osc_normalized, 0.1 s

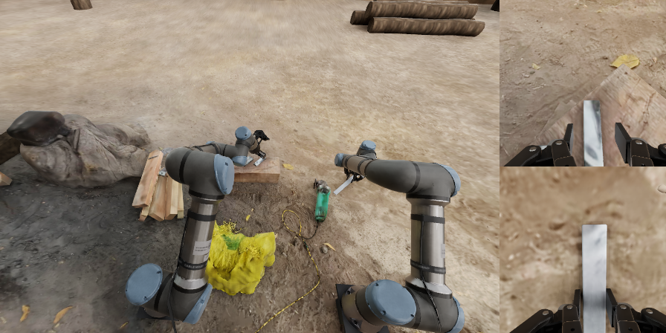R 742 -592 23, -2 -5 -100, -75 -66 5, 31. L 774 28 183, 38 -32 -87, -65 -76 0, 49. Camera -123 54 1096, 66 3 -75, 6 -100 2

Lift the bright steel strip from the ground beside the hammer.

[0.002, 0.001, 0.002, 0.000, 0.000, 0.000, 0.99, 0.000, 0.000, 0.000, 0.000, 0.000, 0.000, -0.13]
